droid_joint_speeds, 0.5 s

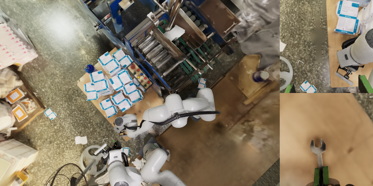R joints 48 46 10 -93 7 138 -93, 353 288 21, -16 12 -98, 59 81 0, 6. L joints 6 -60 7 -148 2 116 14, 342 387 475, 46 1 -89, -3 -100 -3, 88. Camera 380 50 1466, 5 -6 -100, -74 -68 0

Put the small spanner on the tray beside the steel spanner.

[-0.05, -0.16, 0.02, -0.02, 0.00, -0.14, 0.00, 1.00, 0.00, 0.00, 0.00, 0.00, 0.00, 0.00, 0.00, 0.00]
